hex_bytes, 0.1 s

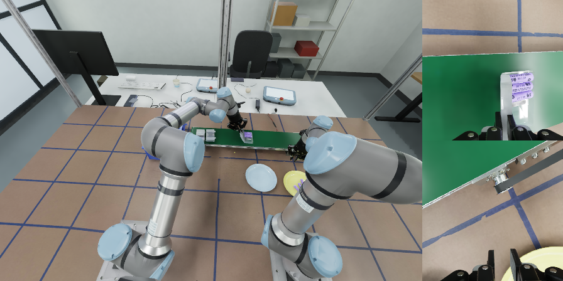R 507 845 596, -7 100 2, 87 7 -48, 21. L 204 803 782, 42 91 -4, 90 -42 -7, 9. Camera 936, 1 75 66, 100 -2 0

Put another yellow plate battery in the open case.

78686E8177E27FD74BC2E800800800800800800FE8
